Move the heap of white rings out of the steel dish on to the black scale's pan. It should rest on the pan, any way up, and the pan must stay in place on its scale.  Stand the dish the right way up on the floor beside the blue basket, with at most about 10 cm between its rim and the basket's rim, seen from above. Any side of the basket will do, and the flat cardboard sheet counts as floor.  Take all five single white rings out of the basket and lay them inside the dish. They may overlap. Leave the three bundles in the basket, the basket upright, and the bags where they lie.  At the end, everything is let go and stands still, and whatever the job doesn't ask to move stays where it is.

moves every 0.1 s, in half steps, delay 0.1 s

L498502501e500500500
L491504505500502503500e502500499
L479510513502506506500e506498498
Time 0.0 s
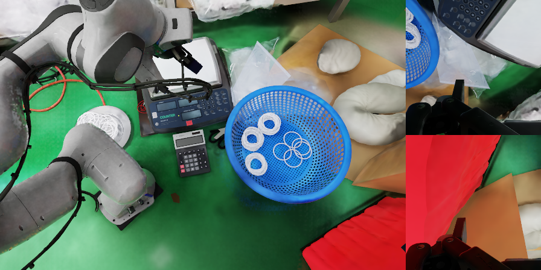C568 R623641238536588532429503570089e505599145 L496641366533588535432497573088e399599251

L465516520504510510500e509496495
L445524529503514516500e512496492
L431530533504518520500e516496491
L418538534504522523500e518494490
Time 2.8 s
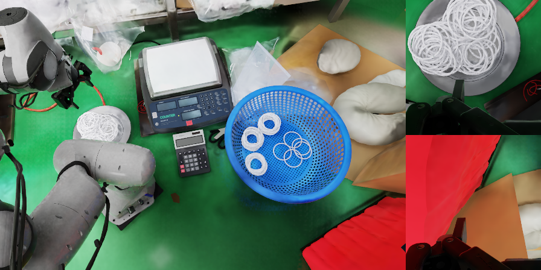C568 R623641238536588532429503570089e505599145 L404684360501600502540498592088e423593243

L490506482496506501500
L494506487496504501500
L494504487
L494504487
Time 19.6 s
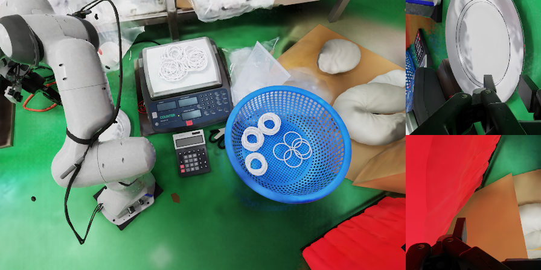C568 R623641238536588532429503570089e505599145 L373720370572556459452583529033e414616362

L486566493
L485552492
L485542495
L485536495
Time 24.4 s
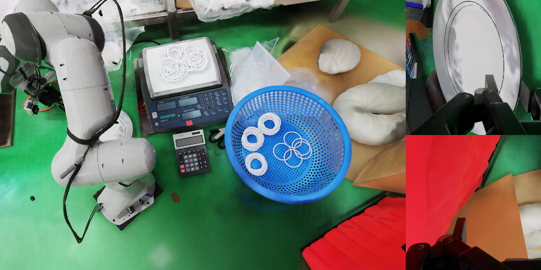C568 R623641238536588532429503570089e505599145 L383732362571556457451583527025e418615362

L494502502506502500480
L494502502506500500489
L496502501504500502494
L496502501504500502494
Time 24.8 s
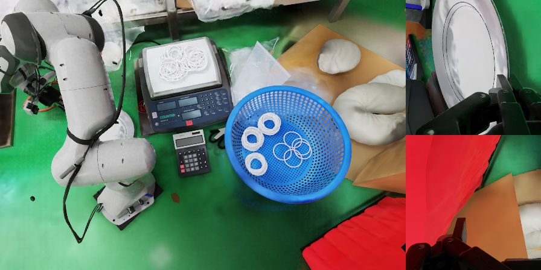C568 R623641238536588532429503570089e505599145 L382732362571556458451583528006e418615362

L494504502501500502494
L495504504
L495504504
L495504504
L495504504
L495490504
L495474504
L497452503
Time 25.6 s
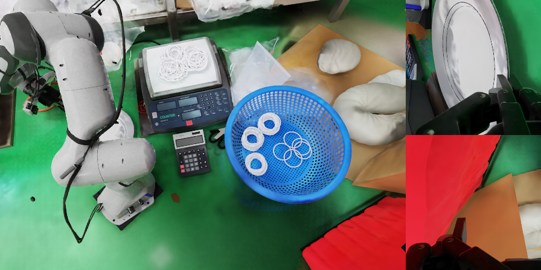C568 R623641238536588532429503570089e505599145 L382731362571557458451582529006e418614362

L500434503
L504412499
L512394495
L518378493496498495495e513426451
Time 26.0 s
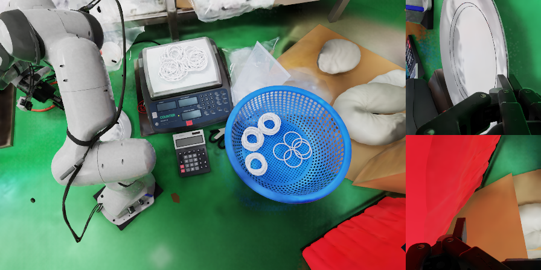C568 R623641238536588532429503570089e505599145 L379725364569560459449580531005e419610360

L520368493495498494495e514422443
L523376493495496494496
L526388491492496494496
L526420488492496494496
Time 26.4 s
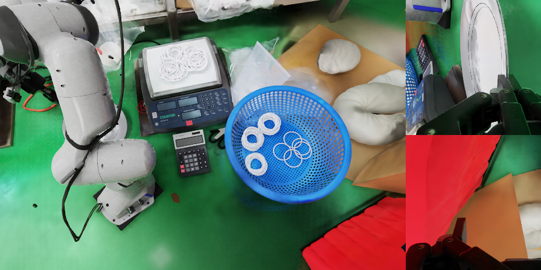C568 R623641238536588532429503570089e505599145 L378710364568561460449579533004e421602354

L526446488491498492496
L526466488489498494496
L524474487489498494496
L522476489489498494496
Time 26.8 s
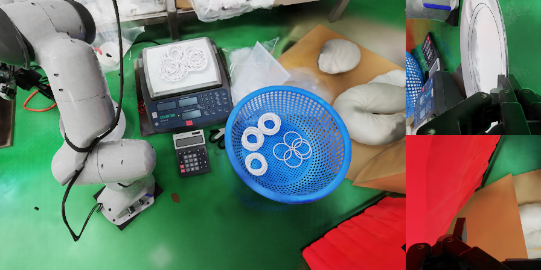C568 R623641238536588532429503570089e505599145 L379705364569561461449579533004e421598351

L521474490489498494496
L518476493490498495496
L510482496495500497496
L504488499
